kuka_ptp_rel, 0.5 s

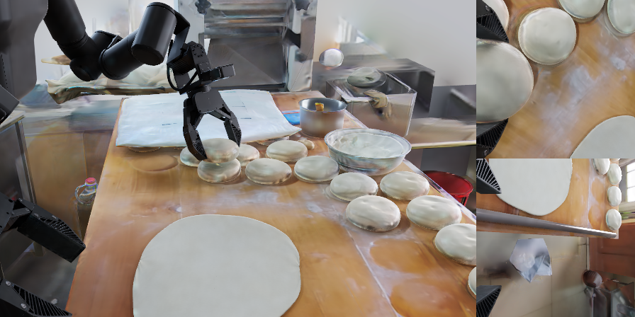R joints 41 -8 -60 -148 -8 60 59, 246 -471 162, 71 10 -70, 14 -99 0, 108. L joints -10 35 -29 -134 -14 87 -50, 384 152 47, 31 -35 -88, -77 -64 -1, 96. Camera 389 -865 487, 3 92 -40, 100 -3 0

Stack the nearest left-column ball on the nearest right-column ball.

R: GRIP(107.7)
L: PTP_REL {A1 1.13, A2 -1.57, A3 0.04, A4 1.99, A5 -3.94, A6 -2.21, A7 -2.26}
L: GRIP(91.2)
